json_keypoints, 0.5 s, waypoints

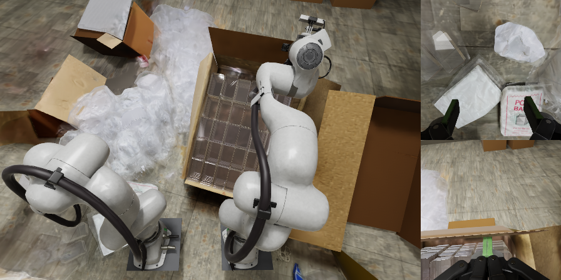R 607 -409 826, 83 -24 -50, -29 -96 -2, 0. L 169 634 268, 1 7 -100, 99 -16 0, 91. Camera -196 -41 1380, 54 -2 -84, 0 -100 2
{"right": {"points": [507.8, -379.6, 886.6, 610.2, -399.0, 826.2, 604.4, -418.1, 825.9]}, "left": {"points": [167.7, 626.0, 387.3, 223.9, 625.3, 267.7, 114.6, 643.3, 267.5]}}

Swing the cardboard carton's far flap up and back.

{"right": {"points": [586.6, -401.2, 910.7, 688.5, -418.8, 849.0, 683.0, -438.0, 848.7]}, "left": {"points": [99.8, 668.8, 332.1, 154.5, 676.7, 212.0, 43.8, 670.5, 212.3]}}
